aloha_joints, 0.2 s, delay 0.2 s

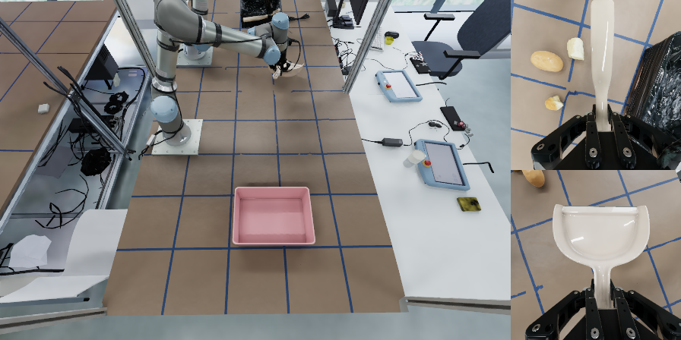R joints 108 -66 92 -122 -85 -52, 570 -18 147, 6 13 -99, 94 -34 1, 30. L joints -53 -106 -101 -62 90 -160, 531 605 145, -1 0 -100, -28 96 0, 25. Camera 439 -1131 998, -1 48 -88, 100 0 -1
[-0.929, -1.851, -1.761, -1.091, 1.570, -2.792, 0.28, 1.887, -1.159, 1.608, -2.122, -1.482, -0.911, 0.35]

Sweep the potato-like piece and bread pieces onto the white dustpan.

[-0.929, -1.851, -1.761, -1.091, 1.570, -2.792, 0.00, 2.104, -0.973, 1.379, -2.032, -1.449, -1.249, 0.00]
